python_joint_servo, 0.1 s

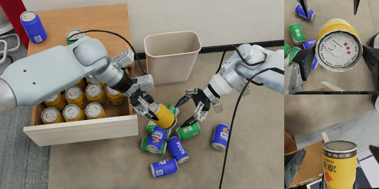R joints 47 40 -116 79 -101 -2 67, 438 -189 395, -19 75 -64, -94 5 34, 96. L joints 141 73 -88 -71 -81 21 59, 453 -111 432, -34 -60 -72, -93 13 33, 66. Camera 86 1 1193, 50 -9 -86, -17 -98 0
right.servo_j([0.828, 0.699, -2.016, 1.373, -1.770, -0.042, 1.174])
right.gripper.move(0.096)
left.servo_j([2.469, 1.266, -1.527, -1.236, -1.412, 0.363, 1.038])
left.gripper.move(0.066)

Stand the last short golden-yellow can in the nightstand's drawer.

right.servo_j([0.784, 0.781, -2.014, 1.302, -1.853, -0.139, 1.183])
right.gripper.move(0.093)
left.servo_j([2.380, 1.286, -1.527, -1.224, -1.320, 0.358, 1.128])
left.gripper.move(0.025)
